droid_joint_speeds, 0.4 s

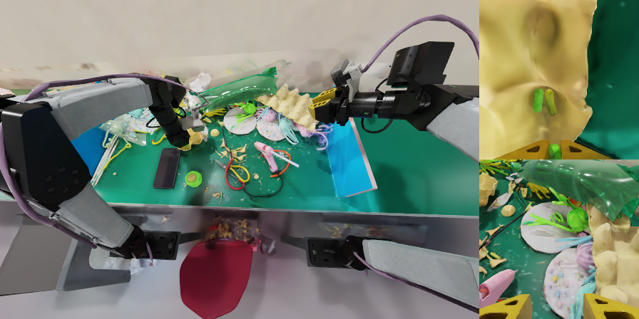R joints -1 86 68 -29 -48 -37, 380 -196 225, 47 74 -48, 84 -55 -1, 29. L joints -12 112 84 -64 0 42, 346 235 57, -4 1 -100, -81 -58 2, 5. Camera 57 -3 550, 42 3 -91, 4 -100 -2

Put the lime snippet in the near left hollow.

[0.00, 0.00, 0.00, 0.00, 0.00, 0.00, 0.69, -0.01, 0.02, -0.04, 0.06, 0.00, 0.01, 1.00]
